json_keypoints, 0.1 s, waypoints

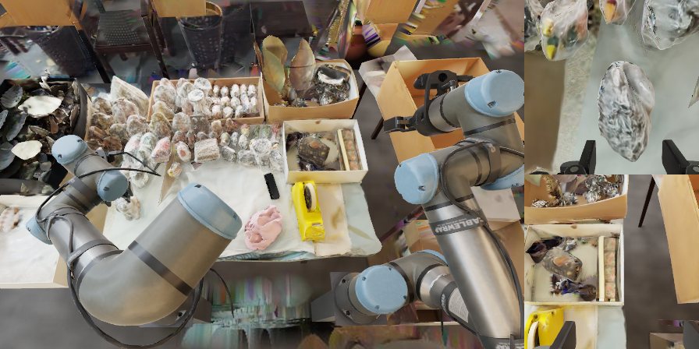R 371 -366 407, 46 -1 -89, 2 -100 2, 88. L 293 486 112, 0 0 -100, 23 -97 0, 59. Camera -108 22 1032, 48 -2 -88, -1 -100 1
{"right": {"points": [315.8, -364.8, 513.1, 370.1, -312.2, 405.5, 372.2, -419.7, 407.8]}, "left": {"points": [293.0, 485.8, 231.7, 301.9, 447.4, 111.7, 283.6, 524.0, 111.7]}}

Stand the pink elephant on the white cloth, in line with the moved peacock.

{"left": {"points": [293.1, 485.1, 231.4, 301.3, 447.4, 111.3, 283.7, 523.5, 111.6]}}
